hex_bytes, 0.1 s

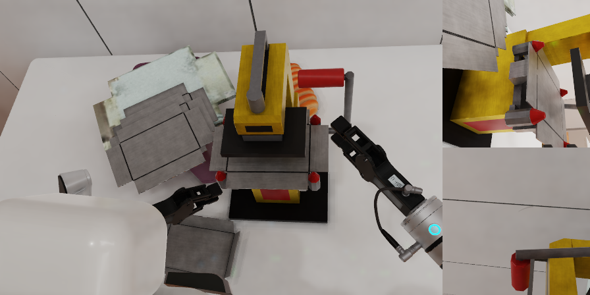R 47 574 331, -57 -12 81, 1 99 15, 43. L -156 652 294, 78 41 48, 45 -89 3, 17. Camera 859, -18 85 49, 98 21 0

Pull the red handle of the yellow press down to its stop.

8247358968338487CF4A68A27EF81191276F8C6BB1
